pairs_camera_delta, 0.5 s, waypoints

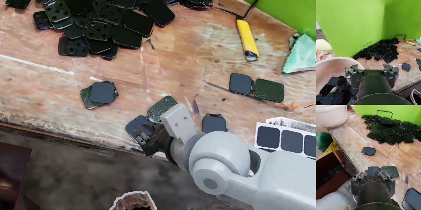R -40 54 848, -46 -13 88, 78 -53 33, 24. L -457 -168 690, 31 -40 86, 86 50 -8, 101. Camera 855, 11 -40 -91

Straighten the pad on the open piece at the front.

R: position x=-69 y=-76 z=+34 rotation rx=+1.2 ry=-2.7 rz=-6.4
